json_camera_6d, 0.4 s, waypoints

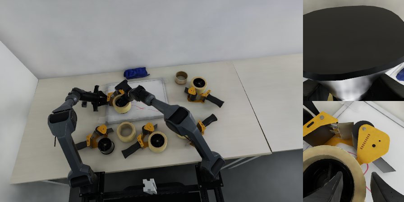R -157 -26 1067, -40 7 91, 70 -62 35, 35. L -296 -3 1120, 60 18 78, -3 -97 24, 46. Camera 1001, -2 -50 -87
{"right": {"position": [-0.157, -0.026, 1.067], "rotation": [-0.588, -0.783, -0.203, 0.702, -0.618, 0.354], "gripper": 0.035}, "left": {"position": [-0.296, -0.003, 1.120], "rotation": [-0.801, 0.168, 0.574, -0.028, -0.969, 0.244], "gripper": 0.046}}

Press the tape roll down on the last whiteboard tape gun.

{"right": {"position": [-0.156, -0.025, 1.062], "rotation": [-0.602, -0.774, -0.195, 0.695, -0.629, 0.349], "gripper": 0.060}, "left": {"position": [-0.296, -0.003, 1.120], "rotation": [-0.802, 0.168, 0.574, -0.028, -0.969, 0.244], "gripper": 0.001}}
